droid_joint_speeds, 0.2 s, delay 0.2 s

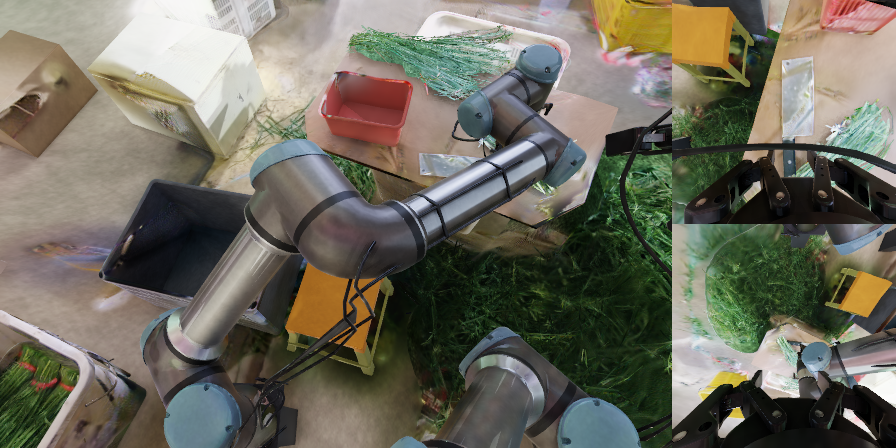R joints 46 -128 110 -94 -70 -42, 371 -357 423, 49 0 -87, -2 100 -2, 88. L joints 37 -38 51 -104 -90 44, 595 -269 67, 1 0 -100, 99 -13 1, 55. Camera -2 3 935, 44 12 -89, 5 -99 -11

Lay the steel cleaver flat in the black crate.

[0.00, 0.00, 0.00, 0.00, 0.00, 0.00, 0.00, 0.01, 0.05, 0.08, -0.10, -0.01, 0.04, 0.37]
